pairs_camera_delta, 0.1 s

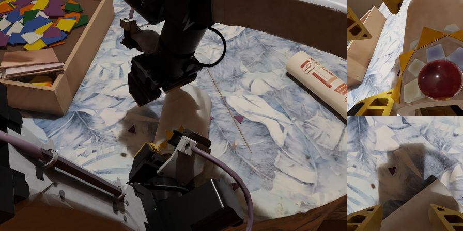R -34 -42 579, -30 48 82, 76 -40 51, 46. L -31 64 556, -14 -55 82, 81 42 42, 14. Camera 546, 1 -61 -79

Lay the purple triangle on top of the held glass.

R: position x=-28 y=+15 z=+5 rotation rx=+6.0 ry=-12.2 rz=-20.8 grip=-1 | L: position x=+1 y=+2 z=+1 rotation rx=-0.9 ry=+0.1 rz=+0.7 grip=-2
